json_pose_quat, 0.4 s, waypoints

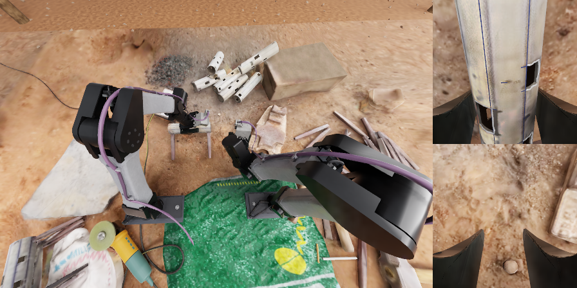R 286 -112 103, 83 -10 -54, -12 -99 1, 44. L 392 129 53, 7 -37 -93, -100 2 -9, 60. Camera 57 3 671, 36 -3 -93, -4 -100 1
{"right": {"position": [0.286, -0.112, 0.103], "rotation": [0.034, 0.876, -0.048, 0.478], "gripper": 0.044}, "left": {"position": [0.392, 0.129, 0.053], "rotation": [0.105, 0.681, -0.706, 0.162], "gripper": 0.060}}

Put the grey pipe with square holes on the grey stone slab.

{"right": {"position": [0.286, -0.112, 0.104], "rotation": [0.032, 0.876, -0.048, 0.478], "gripper": 0.045}, "left": {"position": [0.404, 0.119, 0.179], "rotation": [-0.096, 0.605, -0.702, 0.362], "gripper": 0.019}}
